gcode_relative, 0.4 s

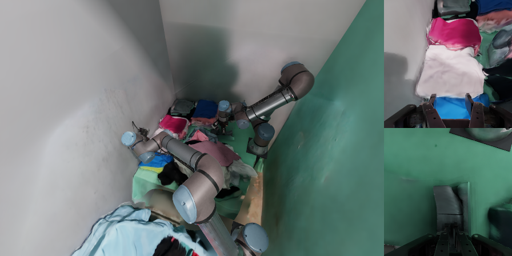R 297 -349 47, -12 -1 -99, -29 96 2, 9. L 733 31 166, 2 -51 -86, -100 -4 1, 55. Camera 233 546 1101, 24 -61 -75, -93 -36 0

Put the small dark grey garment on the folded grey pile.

T1 G91 G1 X1.0 Y-0.8 Z22.5 A-0.1 B0.6 C0.0 S0.0
T2 G91 G1 X0.0 Y0.0 Z0.0 A0.0 B0.0 C0.0 S55.2
